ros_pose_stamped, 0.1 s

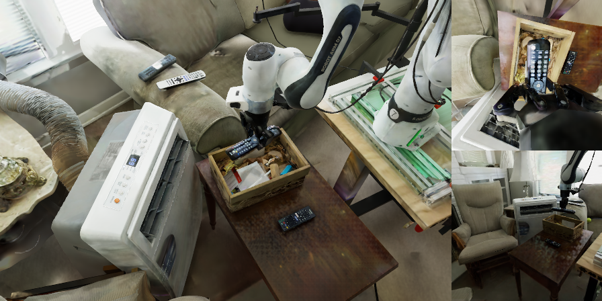R 451 -146 208, -2 3 -100, -18 98 3, 51. Camera 806 404 1023, -25 -55 -80, -91 42 0
pose: {position: {x: 0.4512, y: -0.1456, z: 0.2084}, orientation: {x: 0.090, y: -0.996, z: -0.016, w: 0.007}}
gripper: {position: 0.0512}

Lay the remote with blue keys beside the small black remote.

pose: {position: {x: 0.4331, y: -0.1063, z: 0.2073}, orientation: {x: 0.067, y: -0.998, z: 0.000, w: 0.007}}
gripper: {position: 0.0111}
